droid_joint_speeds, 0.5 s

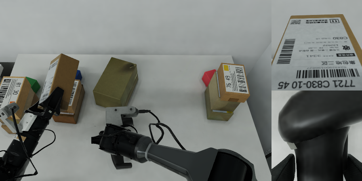R joints 61 111 -78 -21 51 69, 256 35 66, 34 4 -94, 6 -100 -2, 53. L joints -7 68 -15 17 -56 -62, 320 206 241, 94 -34 8, -29 -61 74, 83. Camera -19 -9 779, 55 -3 -83, -1 -100 3

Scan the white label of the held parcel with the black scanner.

[-0.03, -0.19, -0.14, 0.20, 0.06, -0.03, 0.87, 0.01, 0.00, 0.01, 0.00, 0.01, 0.05, 0.55]
